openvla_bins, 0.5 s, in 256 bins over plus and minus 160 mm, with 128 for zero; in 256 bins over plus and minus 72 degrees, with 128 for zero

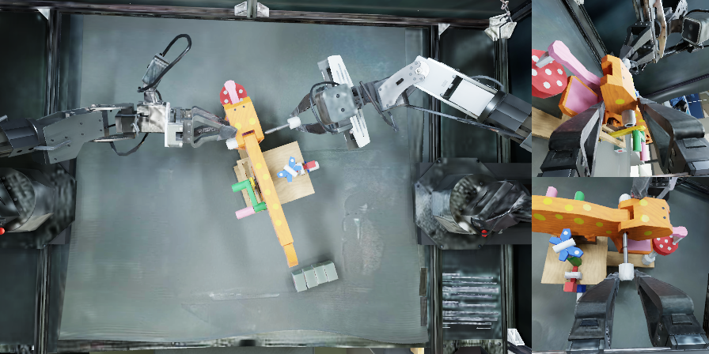R 58 -100 663, -76 23 60, -35 -93 -9, 16. L -64 -86 661, 98 -2 20, 20 36 -91, 39. Camera 846, 6 -5 -100

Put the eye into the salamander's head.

128 128 129 128 128 128 0 128 128 128 128 128 128 0
